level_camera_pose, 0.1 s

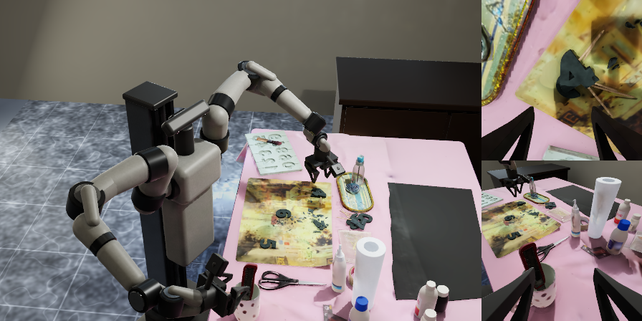R -8 1051 994, 70 27 66, 69 -1 -72, 57. L 287 1217 1670, 2 100 4, -86 3 -51, 56. Base. Camera 1285, 0 56 83, 100 0 0
R498763498570527566569499428057 L572804668502600504414503449056 B500500500

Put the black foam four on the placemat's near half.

R498763498570527566569499428058 L570807660500600502411500454057 B500500498
